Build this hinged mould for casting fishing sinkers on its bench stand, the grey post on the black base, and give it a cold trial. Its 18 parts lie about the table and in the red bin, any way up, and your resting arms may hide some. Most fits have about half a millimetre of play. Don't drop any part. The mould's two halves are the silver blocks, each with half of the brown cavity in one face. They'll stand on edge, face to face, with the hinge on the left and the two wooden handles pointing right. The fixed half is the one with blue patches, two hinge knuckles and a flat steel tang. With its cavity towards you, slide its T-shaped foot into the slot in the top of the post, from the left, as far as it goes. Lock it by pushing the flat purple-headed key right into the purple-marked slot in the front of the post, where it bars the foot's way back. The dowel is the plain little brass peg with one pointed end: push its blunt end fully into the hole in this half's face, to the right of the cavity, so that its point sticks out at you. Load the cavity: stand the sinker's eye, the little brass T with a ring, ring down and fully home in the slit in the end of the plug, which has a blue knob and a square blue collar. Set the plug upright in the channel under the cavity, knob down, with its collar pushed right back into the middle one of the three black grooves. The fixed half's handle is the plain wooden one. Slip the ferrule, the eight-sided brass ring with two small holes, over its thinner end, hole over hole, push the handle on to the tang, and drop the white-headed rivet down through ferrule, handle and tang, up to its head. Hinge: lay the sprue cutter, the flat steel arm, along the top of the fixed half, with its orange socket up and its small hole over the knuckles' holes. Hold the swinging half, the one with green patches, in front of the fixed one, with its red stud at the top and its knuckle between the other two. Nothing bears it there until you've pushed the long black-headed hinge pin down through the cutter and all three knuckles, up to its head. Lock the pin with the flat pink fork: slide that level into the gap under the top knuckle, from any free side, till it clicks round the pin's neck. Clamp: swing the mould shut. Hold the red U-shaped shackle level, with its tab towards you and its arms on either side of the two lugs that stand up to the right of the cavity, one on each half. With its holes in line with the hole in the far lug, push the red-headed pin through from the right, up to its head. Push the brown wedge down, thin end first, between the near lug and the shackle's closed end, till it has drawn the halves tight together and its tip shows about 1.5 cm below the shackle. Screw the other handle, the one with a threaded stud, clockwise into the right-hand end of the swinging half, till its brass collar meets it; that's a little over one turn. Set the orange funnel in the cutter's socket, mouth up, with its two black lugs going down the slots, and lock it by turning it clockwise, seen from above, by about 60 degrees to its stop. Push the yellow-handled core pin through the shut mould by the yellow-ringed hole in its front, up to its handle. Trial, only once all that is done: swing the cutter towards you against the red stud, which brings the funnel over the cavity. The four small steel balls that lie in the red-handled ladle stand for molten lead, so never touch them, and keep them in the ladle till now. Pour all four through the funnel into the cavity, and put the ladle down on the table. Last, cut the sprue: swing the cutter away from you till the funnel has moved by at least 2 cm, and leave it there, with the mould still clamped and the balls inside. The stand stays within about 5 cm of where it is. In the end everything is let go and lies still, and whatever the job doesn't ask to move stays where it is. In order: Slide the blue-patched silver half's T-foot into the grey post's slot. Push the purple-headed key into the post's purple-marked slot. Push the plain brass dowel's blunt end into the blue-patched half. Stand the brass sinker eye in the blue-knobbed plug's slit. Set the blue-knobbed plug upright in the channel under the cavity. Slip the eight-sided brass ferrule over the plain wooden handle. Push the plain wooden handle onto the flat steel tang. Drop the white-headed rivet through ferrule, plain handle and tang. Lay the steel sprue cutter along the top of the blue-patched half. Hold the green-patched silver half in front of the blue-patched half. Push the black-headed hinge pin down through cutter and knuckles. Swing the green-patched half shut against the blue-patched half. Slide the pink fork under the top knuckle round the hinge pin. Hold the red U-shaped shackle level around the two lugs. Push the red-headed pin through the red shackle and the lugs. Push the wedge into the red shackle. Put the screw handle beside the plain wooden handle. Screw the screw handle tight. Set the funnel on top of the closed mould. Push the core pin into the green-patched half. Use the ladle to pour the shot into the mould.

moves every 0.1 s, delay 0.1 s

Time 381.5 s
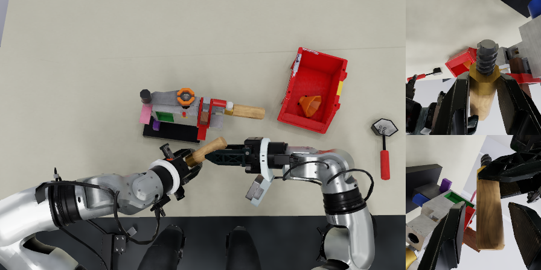C575 R497668287405531509468414461041e557659244 L493674286552571547449481584024e427631254

R492502500e500496502
R491502500
R490501500
R491501500
R493500500
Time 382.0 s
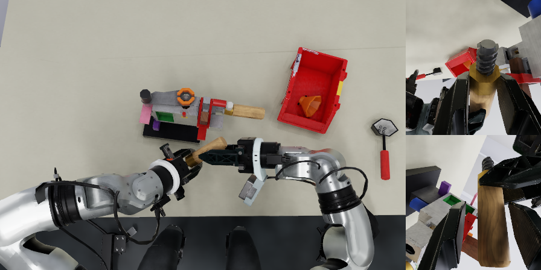C575 R494670288405531508468413461041e556658245 L493674286552571547449481584024e427631254

R496499499
R497499499
R498498499
hold
hold
